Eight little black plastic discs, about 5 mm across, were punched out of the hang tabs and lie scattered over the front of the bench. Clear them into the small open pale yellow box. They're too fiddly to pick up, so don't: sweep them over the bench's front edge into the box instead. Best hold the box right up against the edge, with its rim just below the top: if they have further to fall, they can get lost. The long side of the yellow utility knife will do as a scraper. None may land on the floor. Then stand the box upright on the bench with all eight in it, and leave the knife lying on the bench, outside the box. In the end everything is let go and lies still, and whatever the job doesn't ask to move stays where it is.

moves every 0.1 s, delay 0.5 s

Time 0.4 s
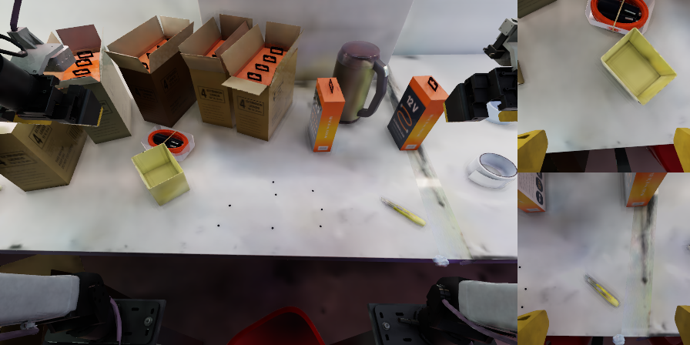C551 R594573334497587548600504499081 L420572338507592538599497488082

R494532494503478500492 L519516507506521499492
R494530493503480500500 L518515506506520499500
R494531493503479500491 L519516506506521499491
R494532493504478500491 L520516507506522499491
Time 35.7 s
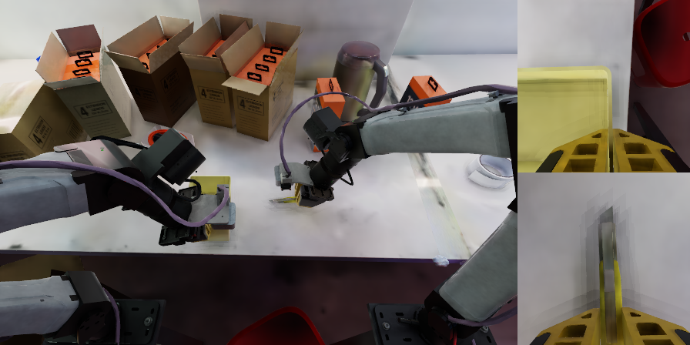C551 R526630335456590502500498600014 L474618306533594507503506400002

R502510490494499501490 L514507485493504492499
R502510489494499501490 L511506482492504493499
R502509491495499501490 L510504482491504493499
R501505494496499501527 L510502481491504494540
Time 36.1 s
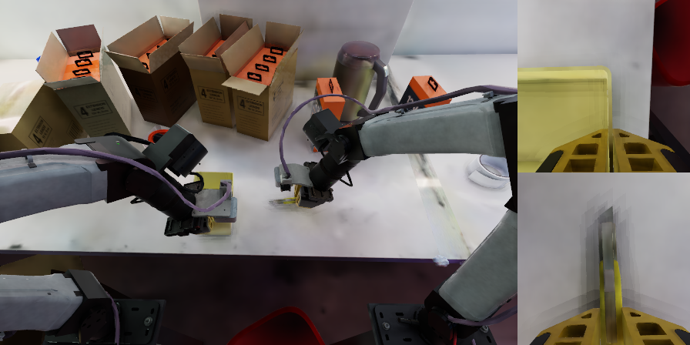C551 R526631335456590502500498600014 L474621311534594507501507400002

R500501497498499501527 L509502481491503494540
R500500499499499500521 L508502480490503495540
L508503479490503495519
L507502481490503495511
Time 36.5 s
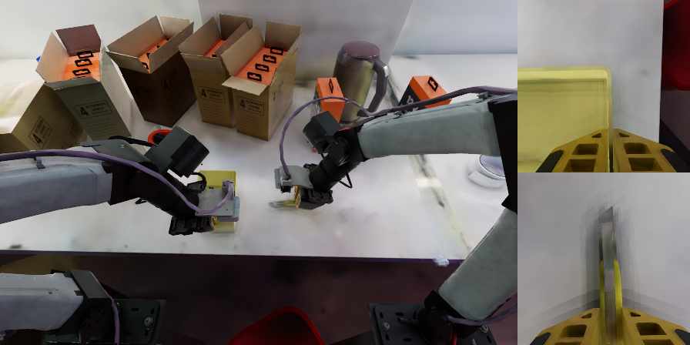C551 R526633334455589499499501600014 L476622312536593508500509400002

L505501484492502496500
L505500487493501497500
L503500491495501498500
R499499502 L502499494
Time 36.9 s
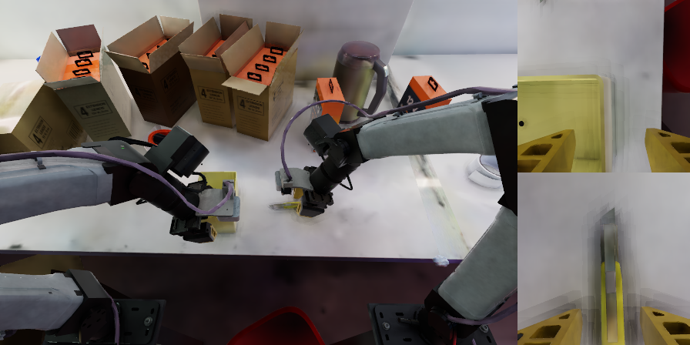C551 R526634333454589497499502600039 L476622312538592507499508400056

R499491502 L500492498
R499483502 L499485500
R499469502 L500470502
R500458501 L502455504
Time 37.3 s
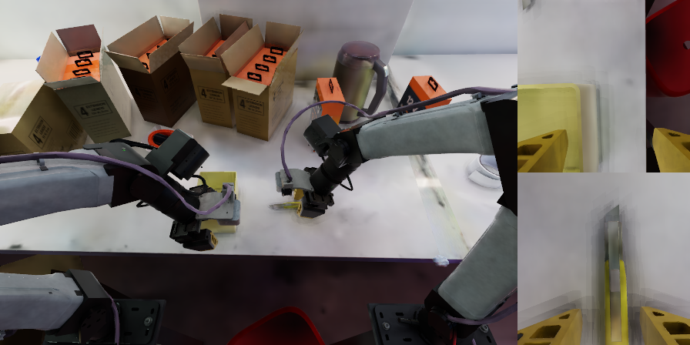C551 R526634332455589496498503600039 L478622308541591501498502400058

R500445500 L502443505504500499500
R501438499 L500440502503500499500
R503455496 L497459499
R504475493 L495478497
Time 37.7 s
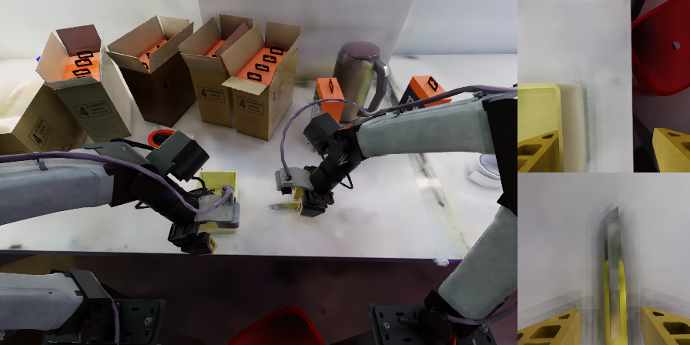C551 R526632333455589495498505600039 L477621306540592497498498400058

R506492490 L494493496
R504496493 L496494498
R502495497 L499493502
R501495498 L500492503503500499500
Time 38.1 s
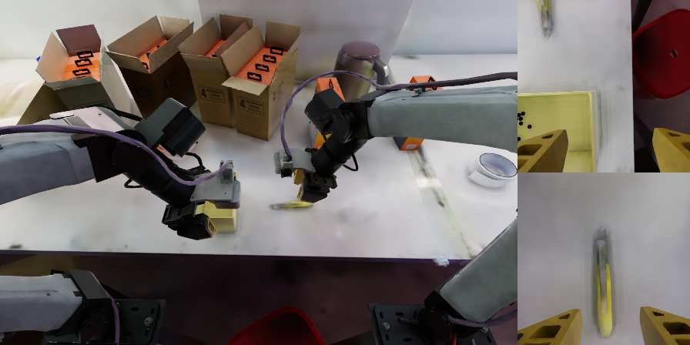C551 R524616335453588498498501600039 L479604309543590500497501400058

R501495499 L500492504503500499500
R501495500 L501493504503500499500
R501497500 L500495504
L499499503
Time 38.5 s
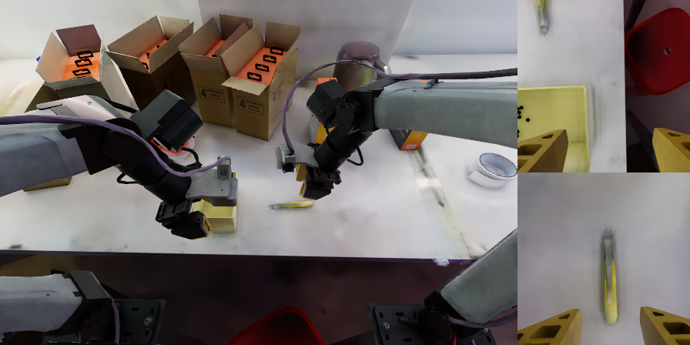C551 R526615333455589496498504600039 L478604306540591497497498400058

L499500502
R501502499
R501502499
R501502500
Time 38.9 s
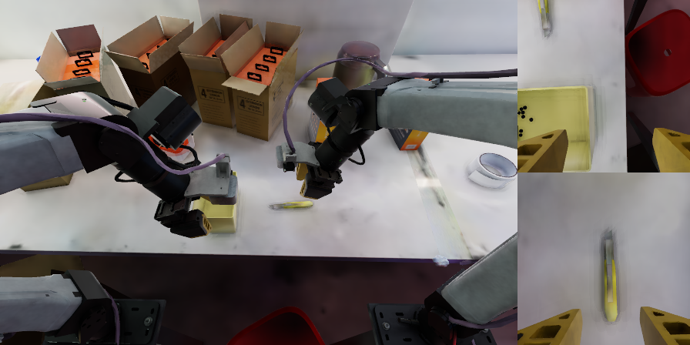C551 R526613333454589497498503600039 L478602307542591499497500400058

hold
hold
hold
hold
hold
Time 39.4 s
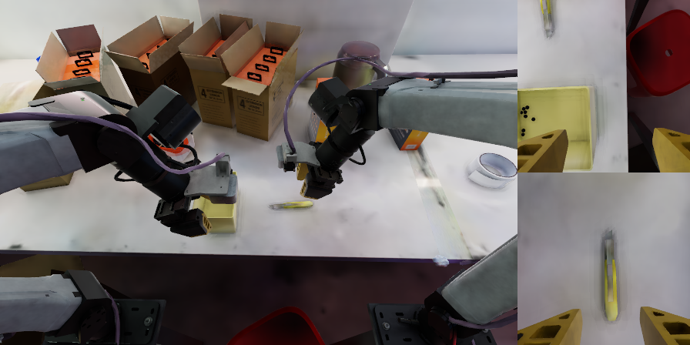C551 R526614333454589497498503600039 L478602307541591499498500400058

hold
hold
hold
hold
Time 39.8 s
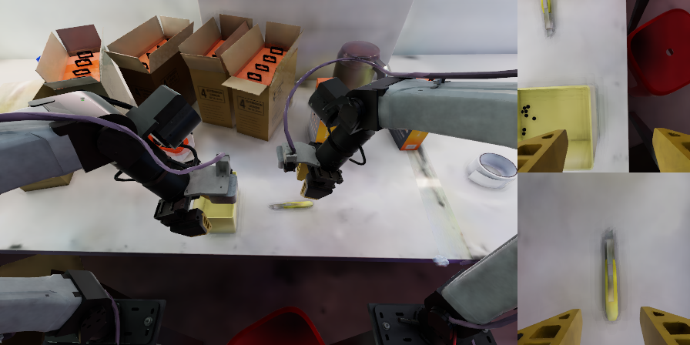C551 R526614333454589497498503600039 L478602307541591499498500400058

hold
hold
hold
hold
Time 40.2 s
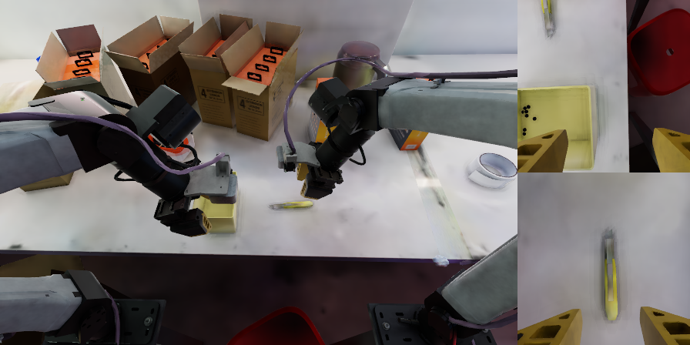C551 R526614333455589497498503600039 L478602307541591499497500400058

done
